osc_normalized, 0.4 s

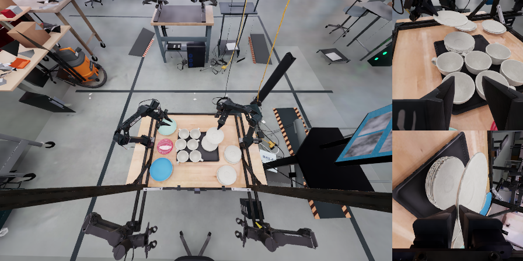R 119 -193 161, -70 39 -60, -54 27 80, 3. L 130 224 241, -27 -84 -47, -95 30 2, 32. Camera -301 4 1055, 41 0 -91, 0 -100 0

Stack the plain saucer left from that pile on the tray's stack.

[-0.044, 0.073, 0.010, 0.006, 0.073, -0.028, 1.00, 0.000, 0.000, 0.000, 0.000, 0.000, 0.000, 0.20]
